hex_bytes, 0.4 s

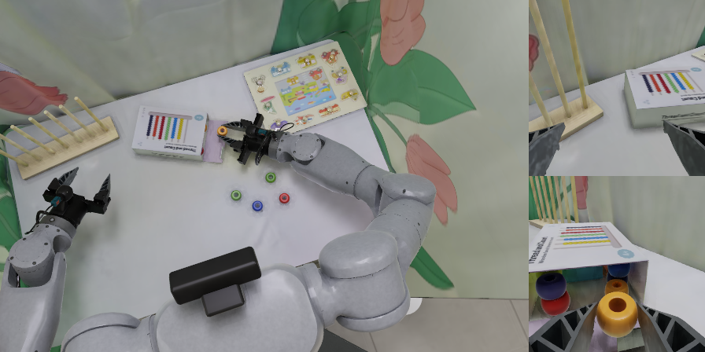R -110 1150 427, -90 26 35, 37 0 93, 28. L -409 1048 276, 19 46 87, 98 0 -21, 78. Camera 1195, 0 97 25, 100 0 0

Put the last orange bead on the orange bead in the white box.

8177FF8788037F6800CA6800800800800800800000
